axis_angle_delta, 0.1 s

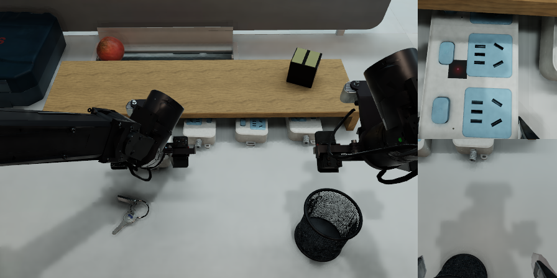R 296 -234 151, 45 0 -89, 1 -100 0, 87. L 400 111 23, 55 5 -83, 5 -100 -2, 73. Camera -37 0 607, 64 0 -77, -1 -100 0

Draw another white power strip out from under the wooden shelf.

right position: 0.0 0.0 0.0; gripper: 8.8
left position: 0.0 -0.1 -0.1; rotation: -0.12 0.99 -0.08 0.4; gripper: 8.2
